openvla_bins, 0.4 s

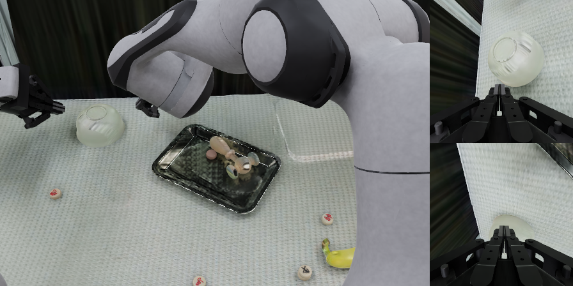R -170 -93 1070, -50 31 81, 4 94 -34, 1. L -375 -83 1081, 53 15 83, 4 98 -21, 1. Camera 816, 0 -68 -73

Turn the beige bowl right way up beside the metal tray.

113 123 134 130 127 132 0 128 126 128 127 128 128 1
